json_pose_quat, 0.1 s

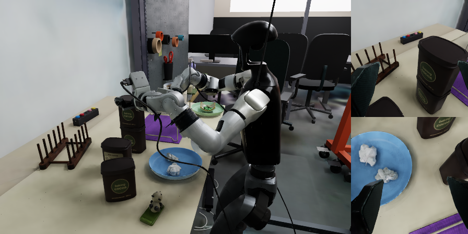R 321 67 139, 18 70 -69, 96 -27 -2, 72. L 396 186 258, 81 -56 -19, -57 -82 2, 85. Camera -10 859 506, 31 -87 -38, -94 -34 0
{"right": {"position": [0.321, 0.067, 0.139], "rotation": [0.243, -0.735, -0.554, -0.307], "gripper": 0.072}, "left": {"position": [0.396, 0.186, 0.258], "rotation": [0.196, 0.738, -0.225, 0.606], "gripper": 0.085}}

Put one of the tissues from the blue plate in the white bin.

{"right": {"position": [0.302, 0.090, 0.127], "rotation": [0.251, -0.712, -0.580, -0.306]}, "left": {"rotation": [0.195, 0.737, -0.225, 0.606]}}
